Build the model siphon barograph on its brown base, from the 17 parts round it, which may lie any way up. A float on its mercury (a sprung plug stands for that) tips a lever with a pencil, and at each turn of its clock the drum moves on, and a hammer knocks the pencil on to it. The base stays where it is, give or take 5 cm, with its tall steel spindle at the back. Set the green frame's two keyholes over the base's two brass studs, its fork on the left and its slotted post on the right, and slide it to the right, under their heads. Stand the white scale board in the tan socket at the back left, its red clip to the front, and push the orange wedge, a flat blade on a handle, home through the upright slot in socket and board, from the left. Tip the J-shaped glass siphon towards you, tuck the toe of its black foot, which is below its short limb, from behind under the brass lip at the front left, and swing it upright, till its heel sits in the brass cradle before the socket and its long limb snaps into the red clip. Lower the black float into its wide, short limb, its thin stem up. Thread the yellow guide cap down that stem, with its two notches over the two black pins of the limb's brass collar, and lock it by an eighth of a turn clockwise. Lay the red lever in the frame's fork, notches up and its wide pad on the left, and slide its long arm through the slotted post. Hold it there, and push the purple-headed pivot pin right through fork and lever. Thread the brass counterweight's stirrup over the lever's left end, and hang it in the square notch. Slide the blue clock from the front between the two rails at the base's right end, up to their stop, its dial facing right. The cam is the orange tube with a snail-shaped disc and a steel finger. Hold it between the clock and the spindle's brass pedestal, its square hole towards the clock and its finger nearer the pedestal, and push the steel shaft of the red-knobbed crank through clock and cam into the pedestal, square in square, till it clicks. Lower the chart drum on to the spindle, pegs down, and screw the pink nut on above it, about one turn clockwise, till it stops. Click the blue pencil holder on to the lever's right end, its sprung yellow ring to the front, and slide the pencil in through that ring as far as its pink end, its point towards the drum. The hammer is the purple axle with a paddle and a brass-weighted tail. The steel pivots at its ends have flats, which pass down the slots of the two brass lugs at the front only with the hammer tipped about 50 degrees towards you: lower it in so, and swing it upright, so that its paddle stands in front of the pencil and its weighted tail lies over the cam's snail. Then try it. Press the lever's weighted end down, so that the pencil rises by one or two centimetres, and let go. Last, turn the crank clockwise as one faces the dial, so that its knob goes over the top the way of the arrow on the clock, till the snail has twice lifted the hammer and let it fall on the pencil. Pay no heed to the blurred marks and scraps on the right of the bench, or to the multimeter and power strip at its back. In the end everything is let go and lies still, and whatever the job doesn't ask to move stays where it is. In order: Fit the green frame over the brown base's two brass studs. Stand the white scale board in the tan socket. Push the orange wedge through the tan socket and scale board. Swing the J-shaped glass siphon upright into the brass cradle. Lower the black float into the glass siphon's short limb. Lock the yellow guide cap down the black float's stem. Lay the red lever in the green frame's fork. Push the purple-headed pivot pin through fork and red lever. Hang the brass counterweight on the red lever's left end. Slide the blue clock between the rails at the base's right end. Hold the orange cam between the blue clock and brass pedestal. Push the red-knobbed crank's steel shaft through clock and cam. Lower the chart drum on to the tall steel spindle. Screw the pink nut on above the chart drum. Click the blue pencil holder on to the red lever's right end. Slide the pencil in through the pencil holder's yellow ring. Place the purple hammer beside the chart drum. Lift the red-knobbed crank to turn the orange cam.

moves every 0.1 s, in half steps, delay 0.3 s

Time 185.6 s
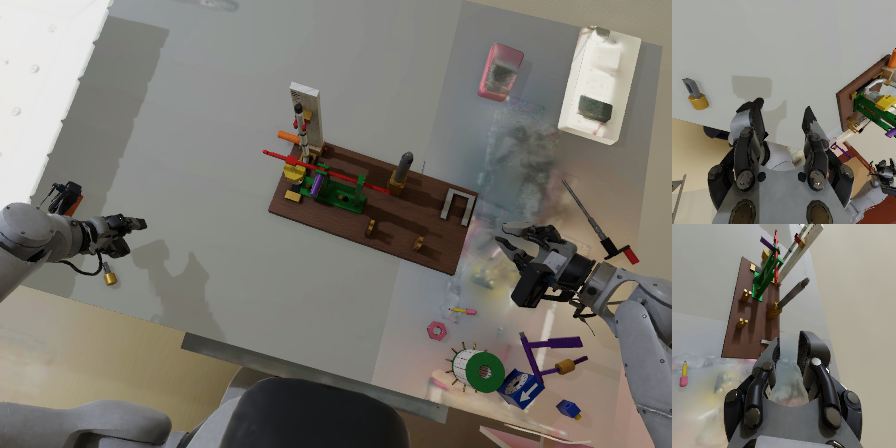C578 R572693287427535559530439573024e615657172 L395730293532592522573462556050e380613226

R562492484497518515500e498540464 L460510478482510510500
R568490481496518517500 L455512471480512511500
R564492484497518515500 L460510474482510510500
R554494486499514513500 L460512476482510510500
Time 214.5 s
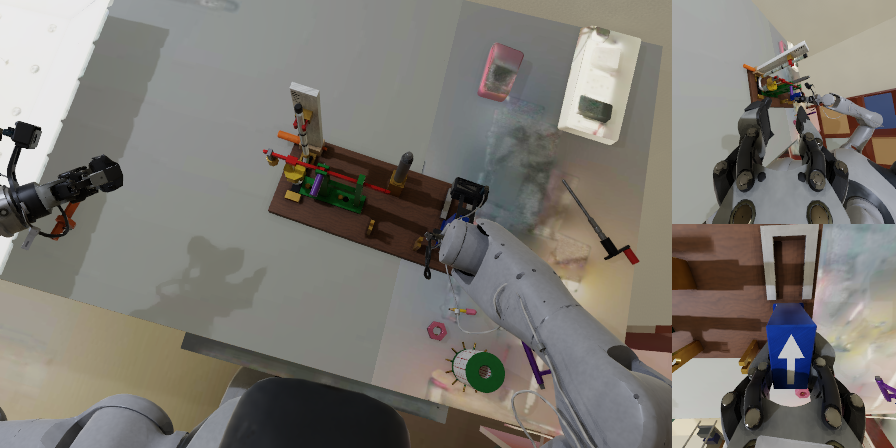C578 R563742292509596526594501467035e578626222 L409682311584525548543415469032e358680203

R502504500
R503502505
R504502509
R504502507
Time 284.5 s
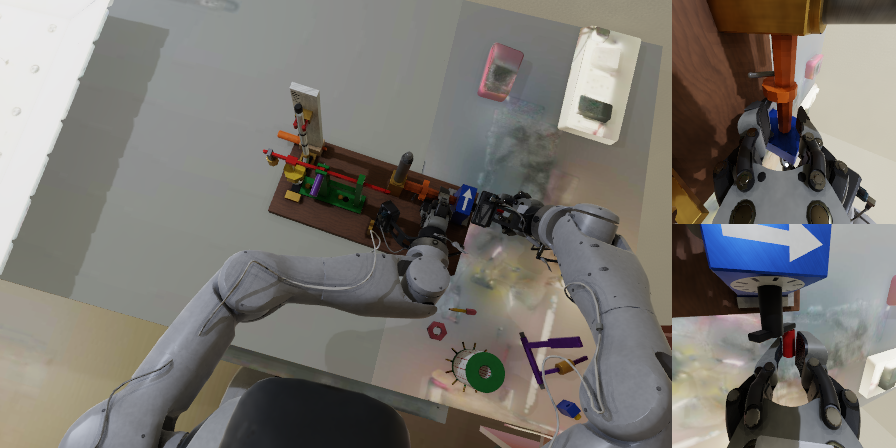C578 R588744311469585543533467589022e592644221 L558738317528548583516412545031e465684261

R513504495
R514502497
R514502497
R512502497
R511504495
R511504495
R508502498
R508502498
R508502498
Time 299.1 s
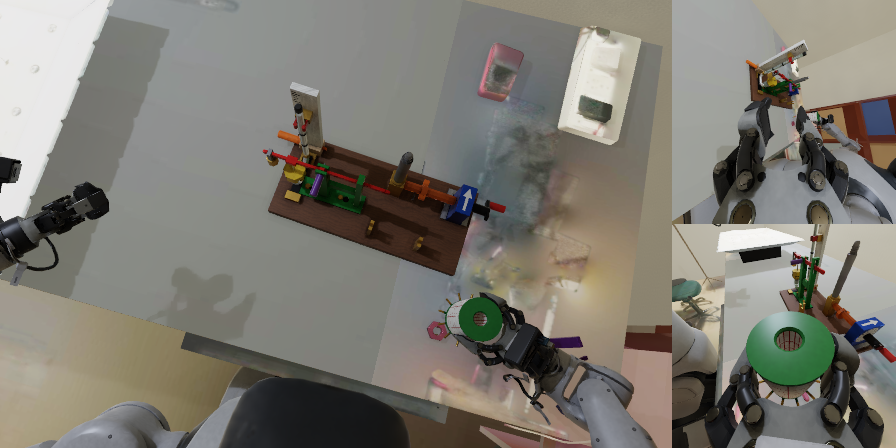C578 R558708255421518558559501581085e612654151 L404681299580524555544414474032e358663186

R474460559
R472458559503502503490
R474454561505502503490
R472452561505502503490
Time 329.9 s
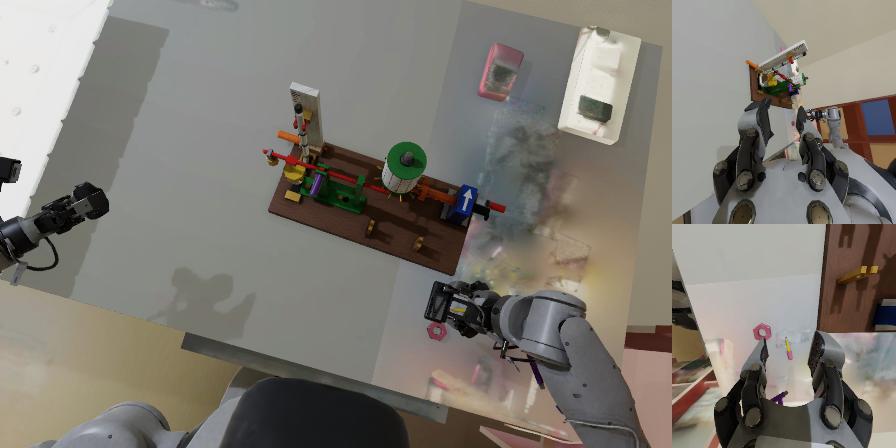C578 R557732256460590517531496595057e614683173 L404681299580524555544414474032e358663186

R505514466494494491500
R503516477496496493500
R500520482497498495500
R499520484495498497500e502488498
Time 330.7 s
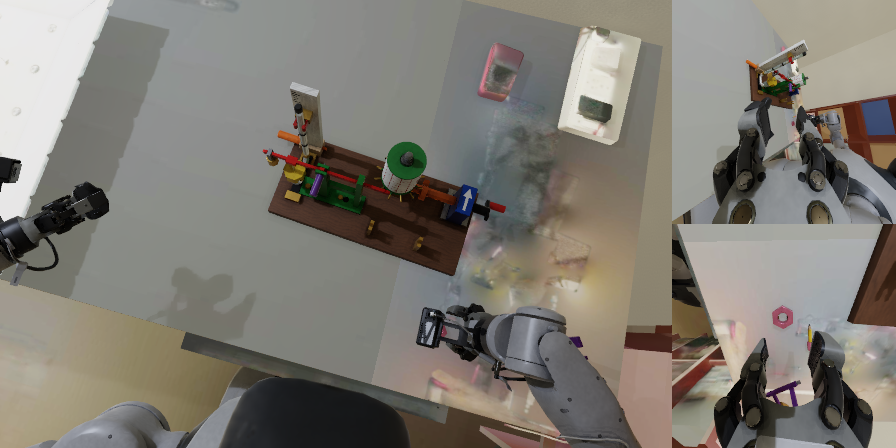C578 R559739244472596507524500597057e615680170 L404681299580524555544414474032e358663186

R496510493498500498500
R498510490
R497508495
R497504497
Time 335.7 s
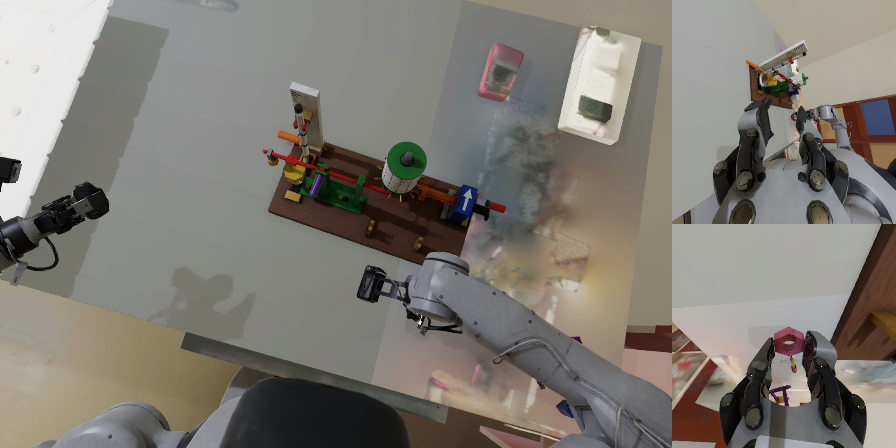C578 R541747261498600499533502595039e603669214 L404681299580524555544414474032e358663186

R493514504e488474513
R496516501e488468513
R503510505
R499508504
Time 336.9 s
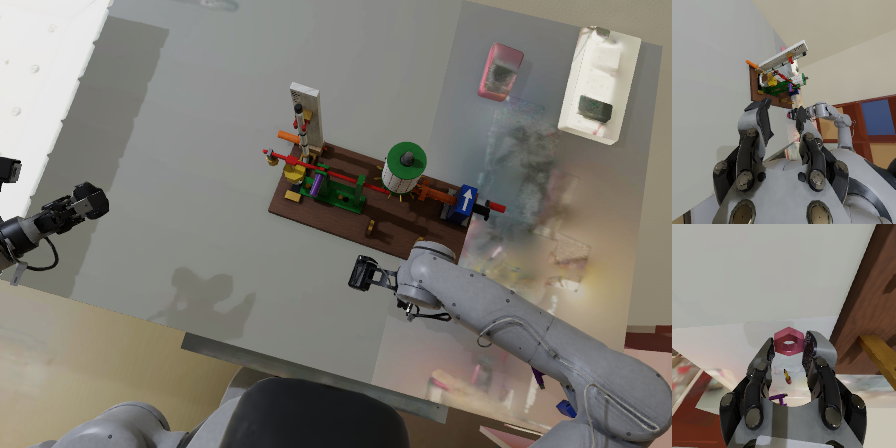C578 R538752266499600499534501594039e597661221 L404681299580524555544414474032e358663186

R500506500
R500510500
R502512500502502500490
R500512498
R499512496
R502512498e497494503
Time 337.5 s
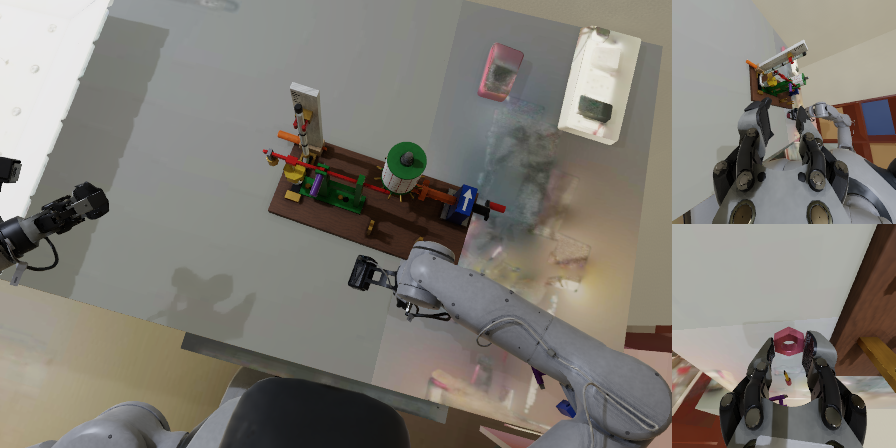C578 R538753267499600499534501594039e597662222 L404681299580524555544414474032e358663186

R500510498e495492503
R502504500
hold
hold
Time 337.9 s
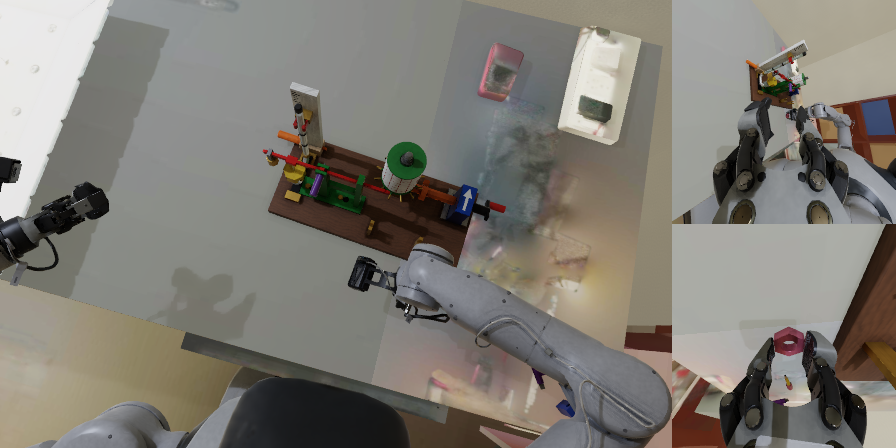C578 R538756266498600500535501594039e597662222 L404681299580524555544414474032e358663186

hold
R500500500500500500518
R500500500500500500518
R500500500500500500515
hold
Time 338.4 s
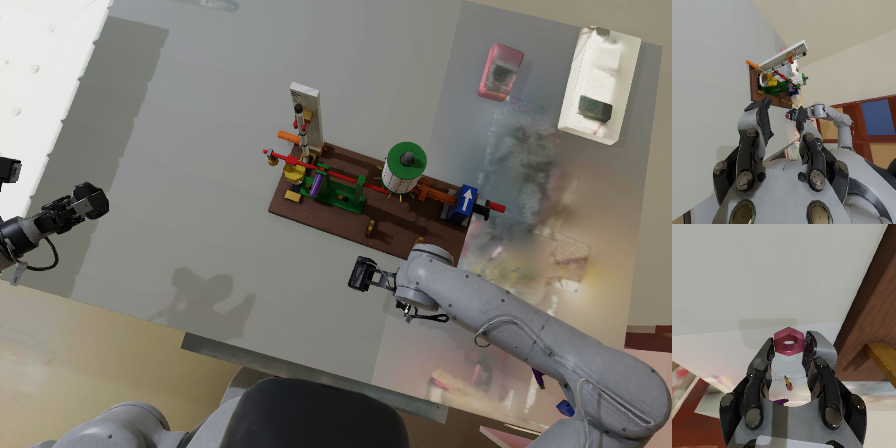C578 R538756266499600500535501594039e596661222 L404681299580524555544414474032e358663186

hold
hold
hold
hold
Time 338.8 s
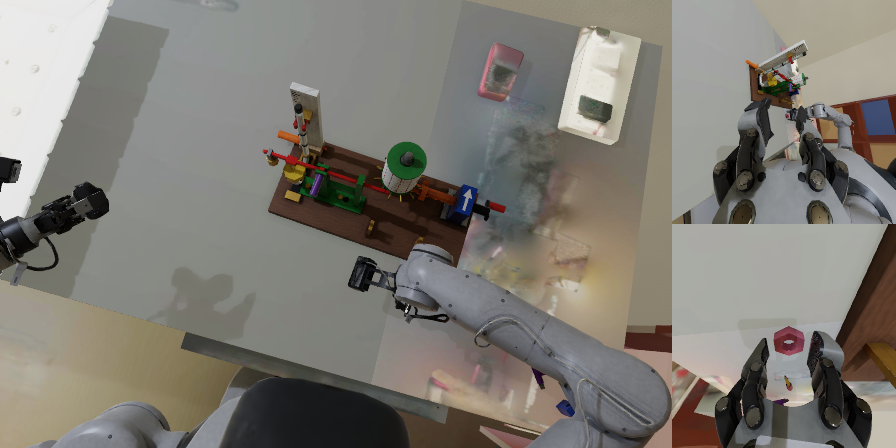C578 R538756266499600500535501594054e596661222 L404681299580524555544414474032e358663186

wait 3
R500478500
R500456500
R502440502504498509500
R504436501508498517500
R516442499511502524500
R521450495512502528500
R519476494509502521500
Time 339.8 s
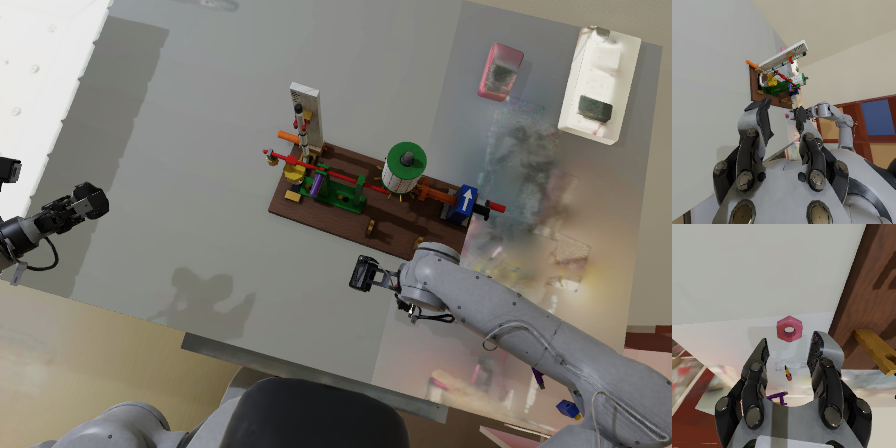C578 R538747266495600501534501594054e599658218 L404681299580524555544414474032e358663186

R512498497505502511500
R505510497501500506500
R503512495501500506500
R503512495
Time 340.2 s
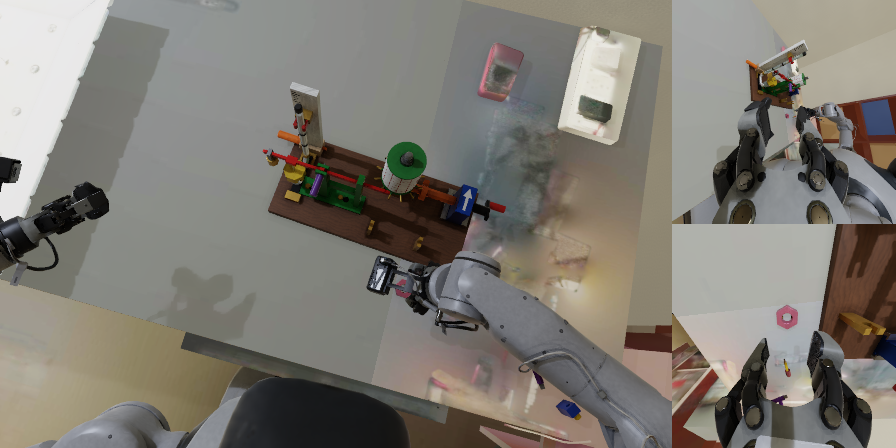C578 R541740266479598508534500594054e607658206 L404681299580524555544414474032e358663186

R503508495
R501502496
hold
hold
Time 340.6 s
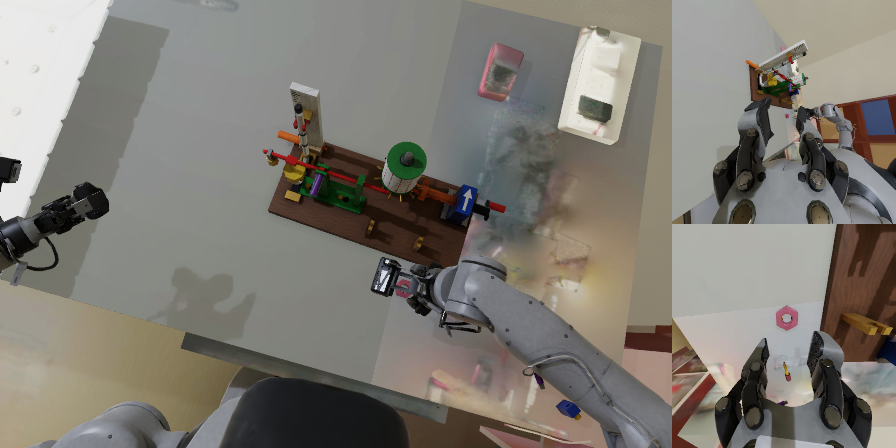C578 R541742265476597509534500594054e608660204 L404681299580524555544414474032e358663186

hold
R494524499500500502500
R490542502
R489548498500500502500
R492530500
R494524499
R495522503
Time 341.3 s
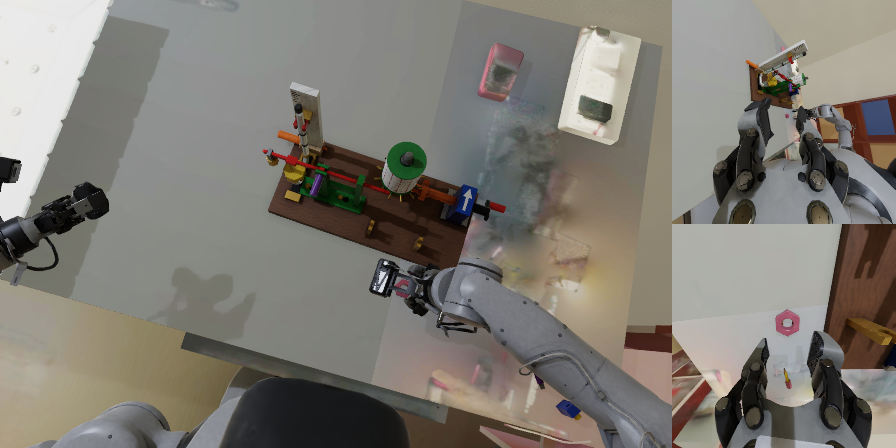C578 R540747266475596510534499594054e608662205 L404681299580524555544414474032e358663186

R494522501
R494518501
R496516501
R496514501e498516502
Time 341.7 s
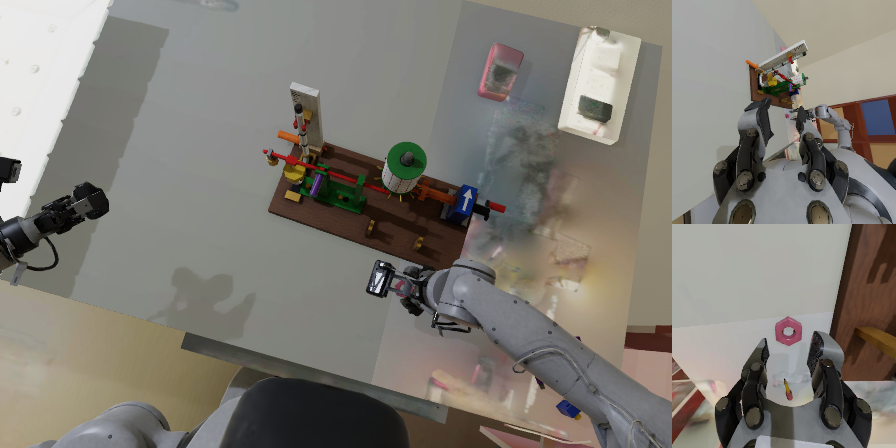C578 R539751266475596510534499594054e608664207 L404681299580524555544414474032e358663186

R496512501e498516502
R496512501
R498512502
R497506503
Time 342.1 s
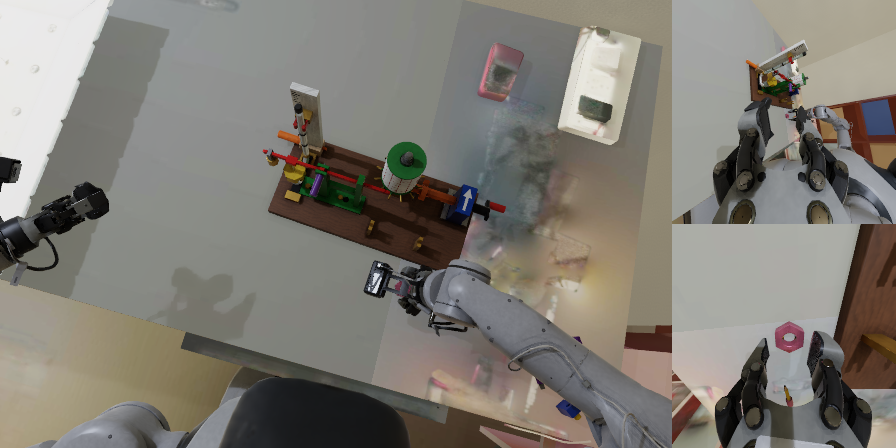C578 R538754266475596510534500594054e607666208 L404681299580524555544414474032e358663186

R498502502500500500460
R500502500500500500460
R500502500500500500460
R498502500500500500462
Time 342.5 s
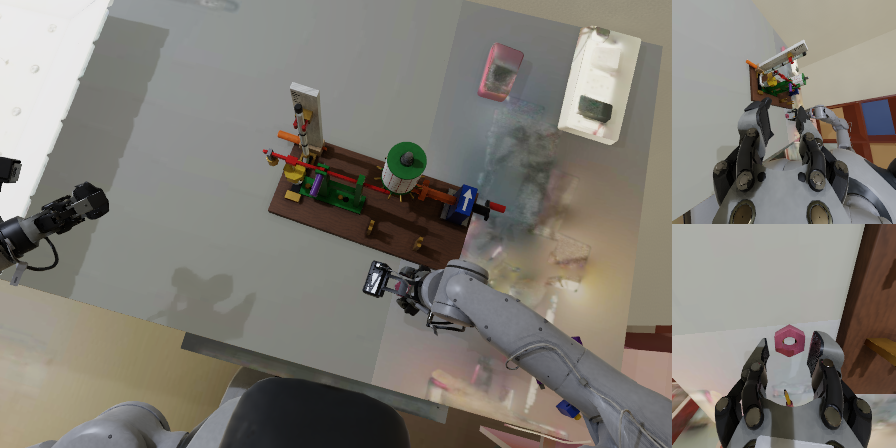C578 R538756266475596510534500594049e607667208 L404681299580524555544414474032e358663186

R498502500500500500462
R500502500500500500462
hold
hold
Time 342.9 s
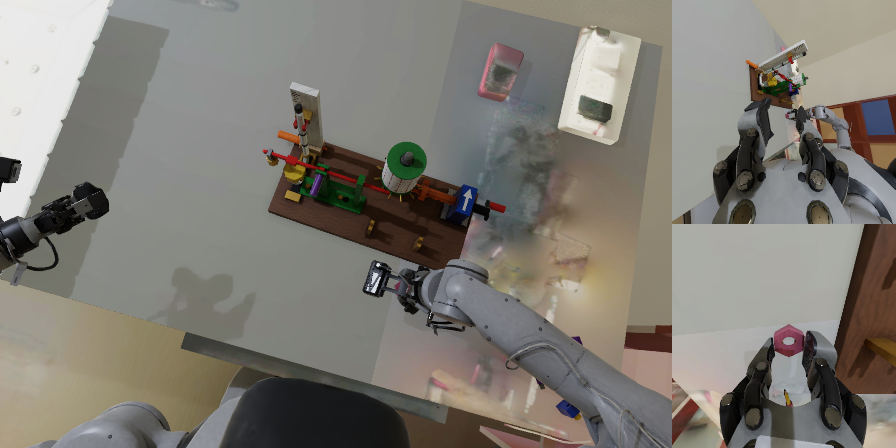C578 R538756266475596510534499594039e607666208 L404681299580524555544414474032e358663186

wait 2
R500472500
R500444500498502500490
R497414525502508500490
R498400546504512499490
R494394565504516499490e486476519
R494396575504518499490e480478529
R490402578502520502490
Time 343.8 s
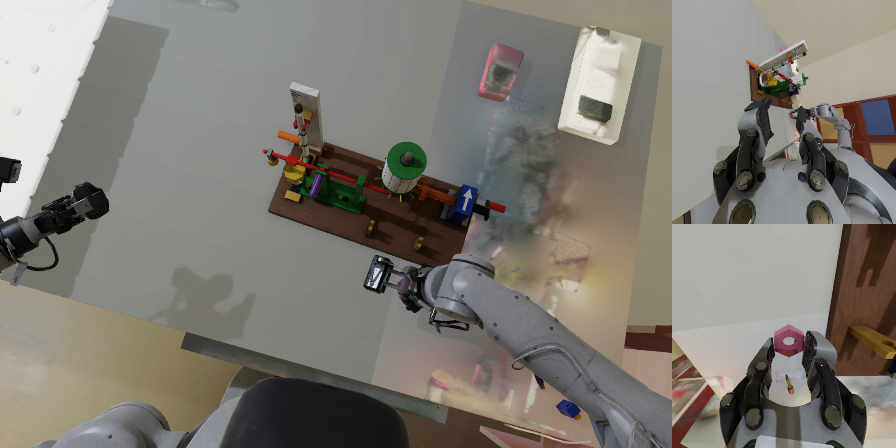C578 R538745268475596509538501593039e607663208 L404681299580524555544414474032e358663186

R491404580502520500490
R492404584502520498490
R490406586504520499490
R491408588504522499490
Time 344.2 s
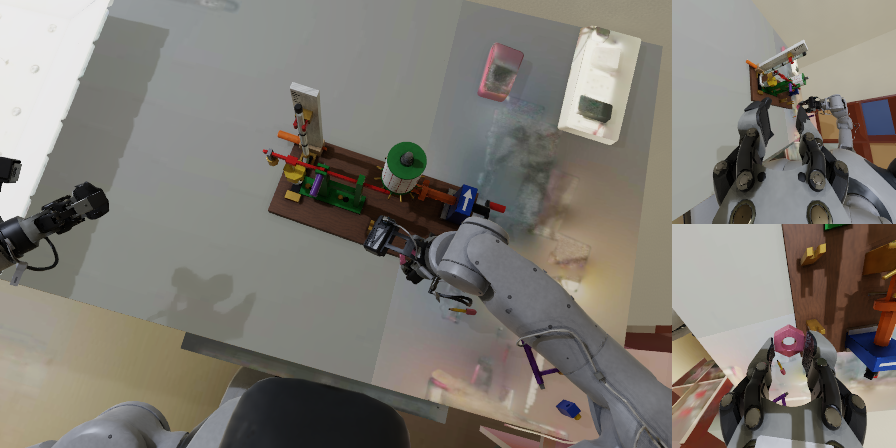C578 R537725281477597512550501586039e602657214 L404681299580524555544414474032e358663186

R490410586502522500490
R487412589502520500490
R487414589502518500490e414446545
R485424591502516500490e400452546
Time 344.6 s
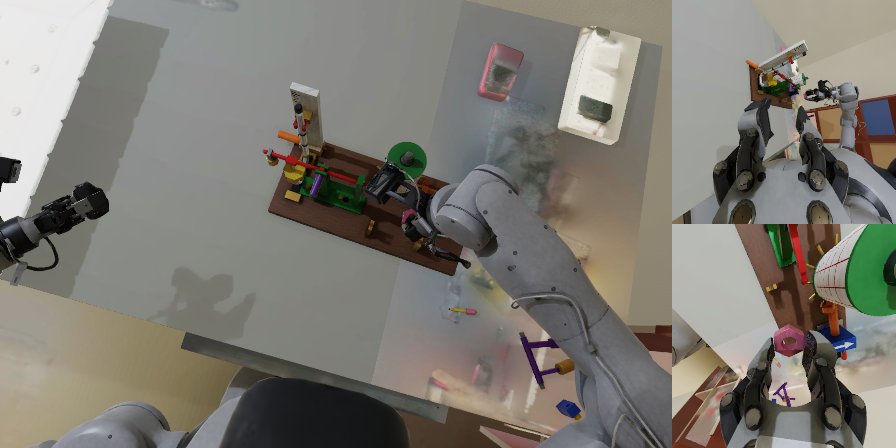C578 R536708298480597516563501577039e593650223 L404681299580524555544414474032e358663186

R492432596501518496490
R491470561500510498490
R488500527
R493512508
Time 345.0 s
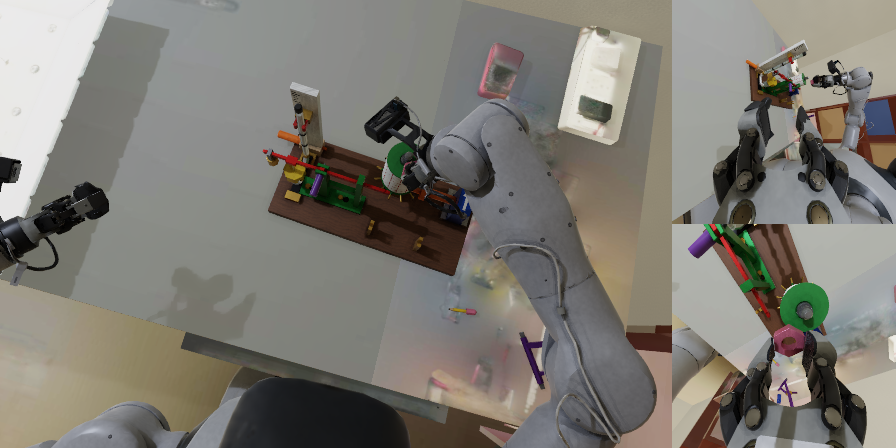C578 R535692316482597518573500568039e577642232 L404681299580524555544414474032e358663186

R497510507500502500490e489484498
R497508507e487480497
R506504507
R501504506
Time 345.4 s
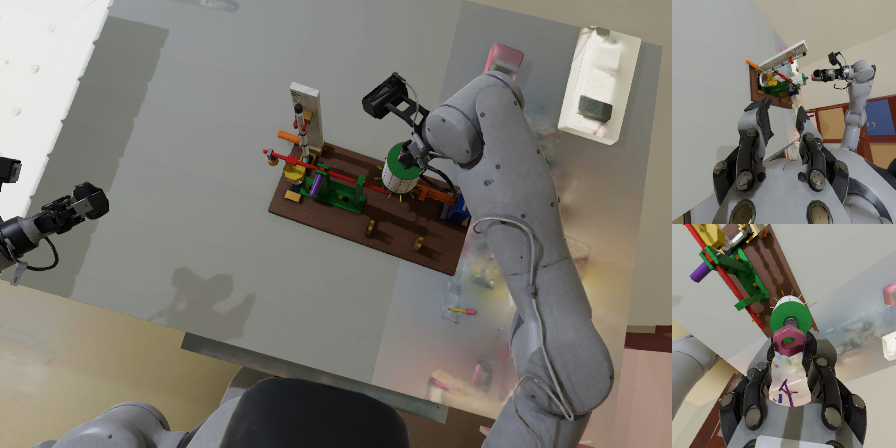C578 R533692322482597518575501566039e568642236 L404681299580524555544414474032e358663186

R497504505
R498502502
R498500502e495490497
Re497490497
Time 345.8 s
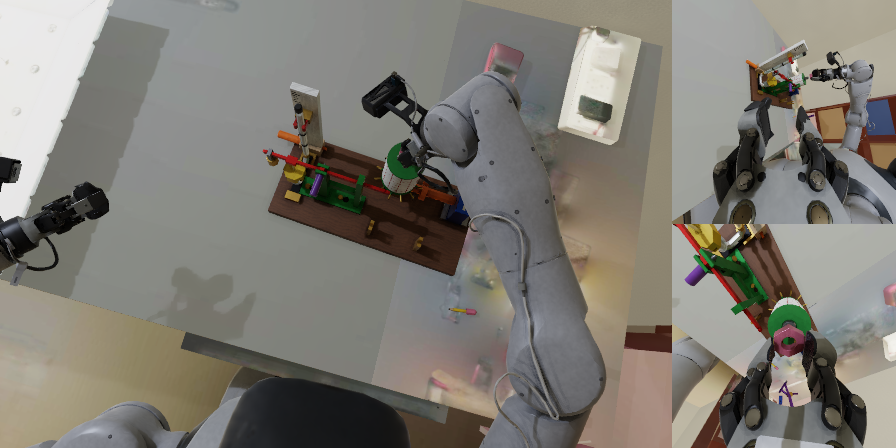C578 R534693323484597519576500565039e566640236 L404681299580524555544414474032e358663186

R502496502
R500496500
R498496500
R498496500
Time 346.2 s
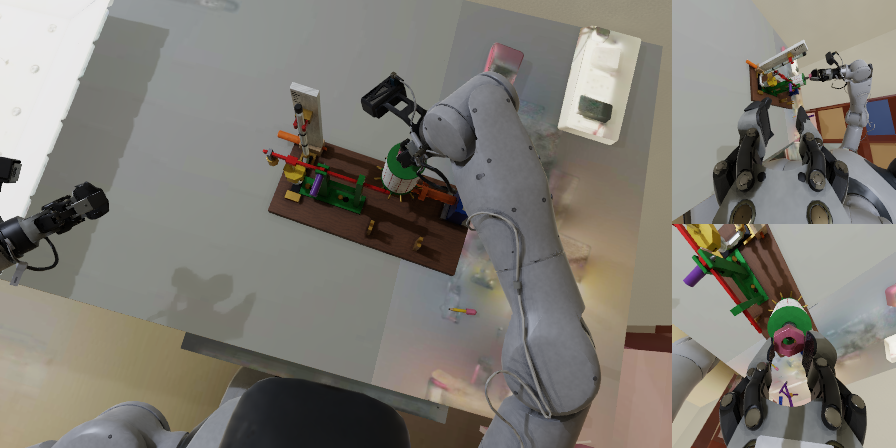C578 R534694324483597518576501566039e565640236 L404681299580524555544414474032e358663186

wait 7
R502500500502502502490
R504498499504504501490
R506504499
R506512499
R504518499
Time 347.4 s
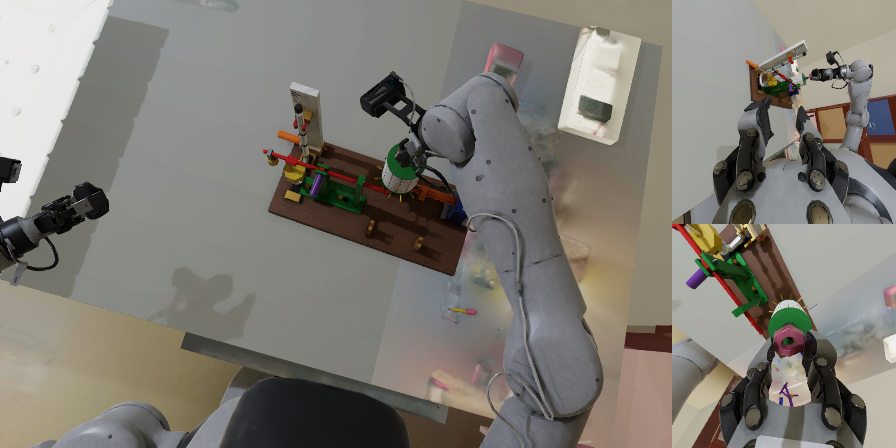C578 R533693324483596520576500565039e566640236 L404681299580524555544414474032e358663186

R504518499e501490496
R504516499e497488497
R506514501
R500512500
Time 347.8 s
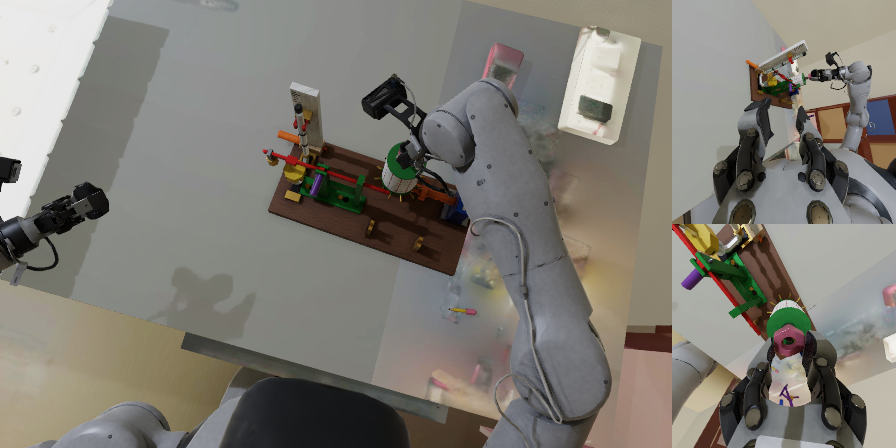C578 R534695324483596521577500564039e567639235 L404681299580524555544414474032e358663186

R498514498
R500510498500514500490
R502506500500532500490
R500502500500536502490
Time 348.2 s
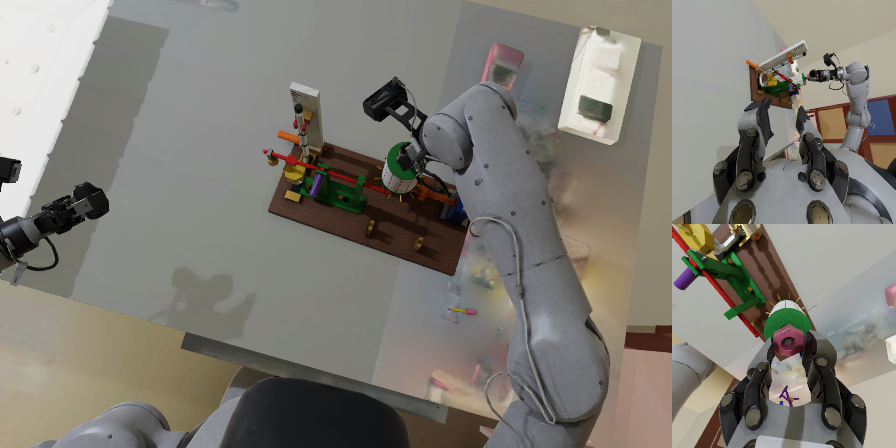C578 R534697324483596521577499564039e567638235 L404681299580524555544414474032e358663186

R500502500500536502490
R500502498500536500490
R498500498500536500490e489484496
R498500498500534500490
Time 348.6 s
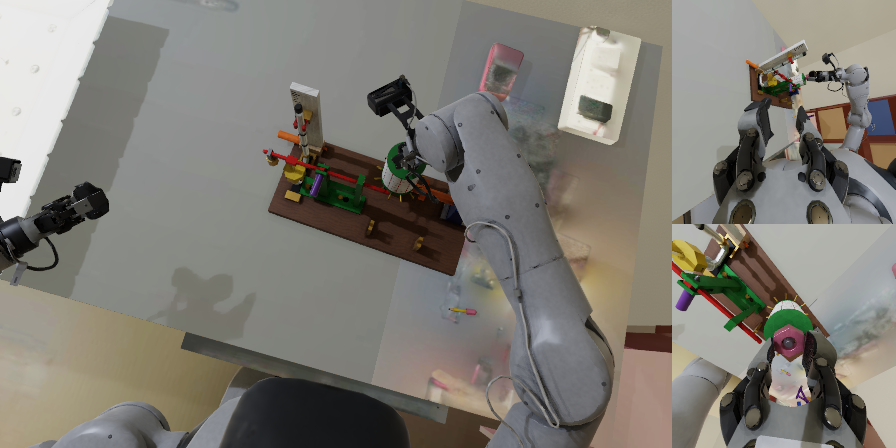C578 R534699324488596524589499546039e567637234 L404681299580524555544414474032e358663186

R500500498500534498490
R500502498500536498490
R500502498500536500490
R500502498500536500490
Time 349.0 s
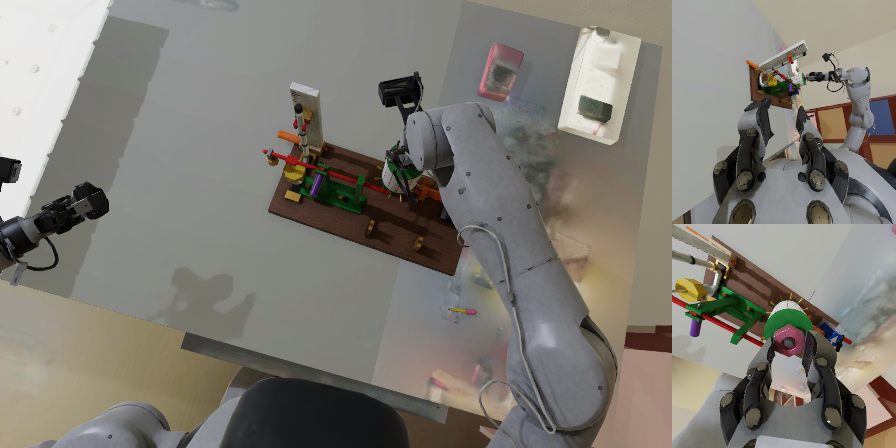C578 R534699324495596527598500519039e565634233 L404681299580524555544414474032e358663186

R500504498500536500490
R500504500500536500490
R500504500500536500490
R498504500500536500490
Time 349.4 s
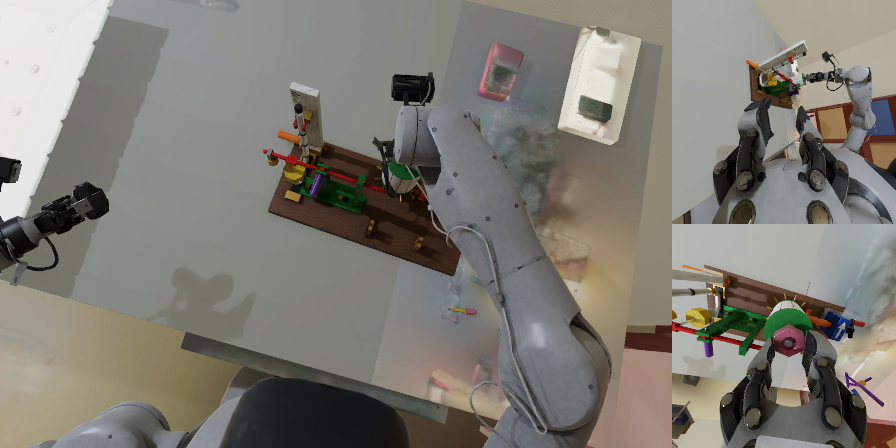C578 R535699324503596528600500491039e563634234 L404681299580524555544414474032e358663186

R498504500498536500490
R498504500498536500490
R498504500500536500490
R498504498500536500490
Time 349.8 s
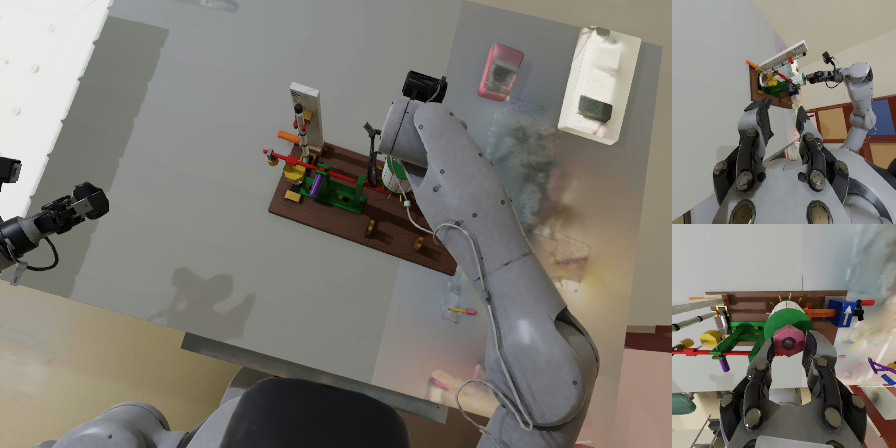C578 R535699324510596526594500465039e559634235 L404681299580524555544414474032e358663186

R498504500500536498490
R502500500499522494490e429478493
R502498500501506494490
hold
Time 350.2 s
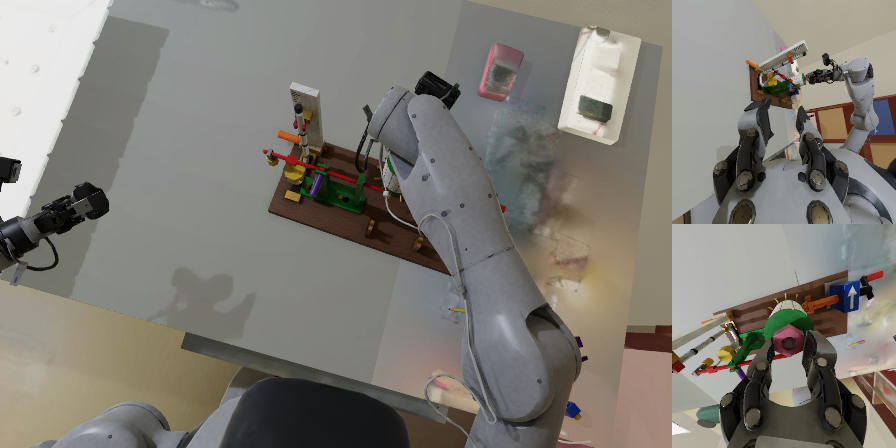C578 R535699324514597522580502441039e552633236 L404681299580524555544414474032e358663186

hold
hold
hold
hold
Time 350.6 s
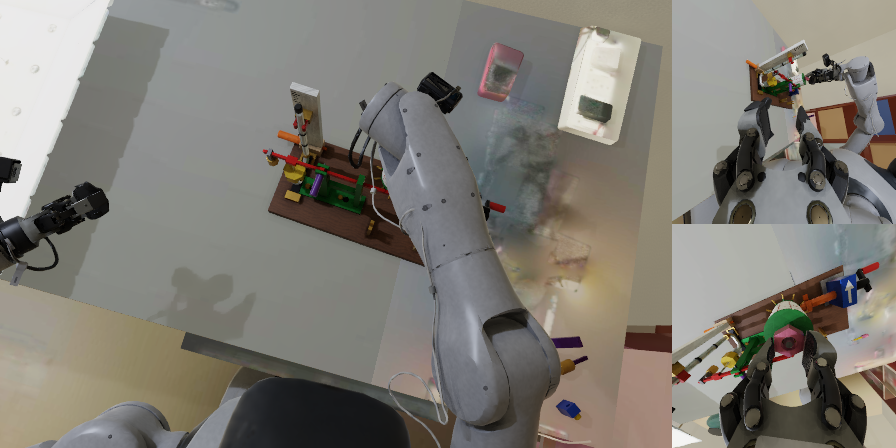C578 R535699324518596521577500436039e545631235 L404681299580524555544414474032e358663186

hold
R498502500500500500519
R498502500500500500519
R498502500500500500516
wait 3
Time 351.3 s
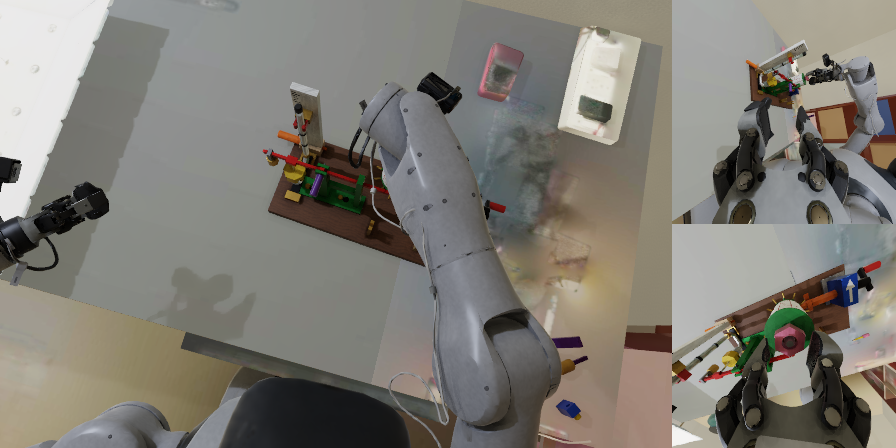C578 R535699324517596521577500436054e545631235 L404681299580524555544414474032e358663186

hold
R502500500500484500500
R500500500500468500500
R504498499500464500500
R505496497500464500500
R505498497498464500500
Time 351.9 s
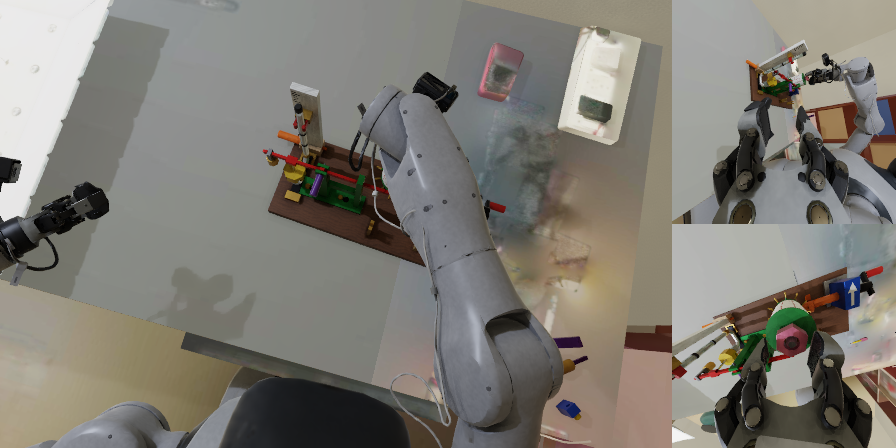C578 R534700324516596523582500443055e546630235 L404681299580524555544414474032e358663186

R503498497498464500500
R504498499500464500500
R506498499500464500500
R506498499500464500500
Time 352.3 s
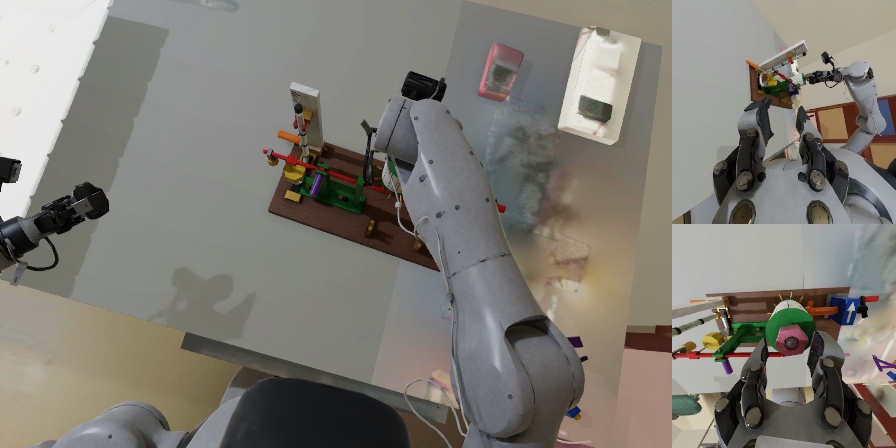C578 R534700324509596526595500468055e549627233 L404681299580524555544414474032e358663186

R505498497500464500500
R503498497500464500500
R504498499500464500500
R504498499500464500500e527510502
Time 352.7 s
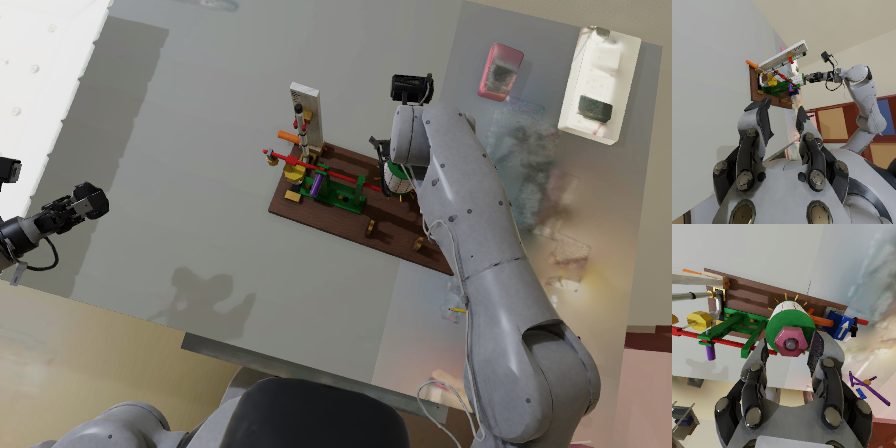C578 R534700324501596527600500495055e553626232 L404681299580524555544414474032e358663186

R506500499500464500500e527514502
R502500500498464502500
R504500499498464500500
R504500501500464500500
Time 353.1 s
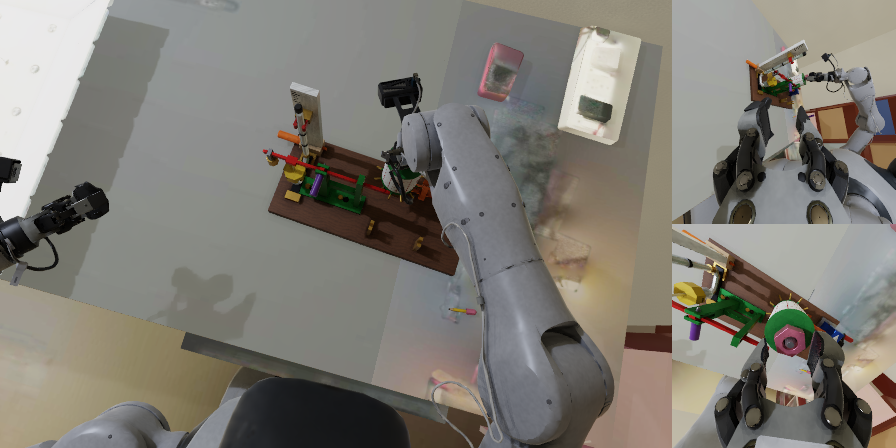C578 R534699324494596527597499523055e557627231 L404681299580524555544414474032e358663186

R504500501500466500500
R506500501500466500500
R504500501500464500500
R506500501500464500500
